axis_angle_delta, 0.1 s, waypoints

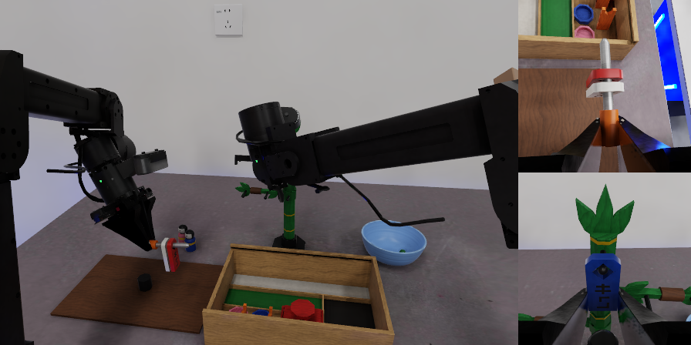R 452 23 246, 96 -6 -27, -6 -100 2, 23. L 279 245 144, -20 -50 -84, -98 1 22, 13. Camera -195 -17 478, 92 14 -38, 15 -99 0

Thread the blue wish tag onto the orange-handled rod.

right position: -1.5 4.0 -3.8; rotation: -0.13 0.26 0.96 19.4; gripper: 1.3
left position: 0.0 0.0 0.0; rotation: 0.93 0.29 0.22 0.3; gripper: 0.0
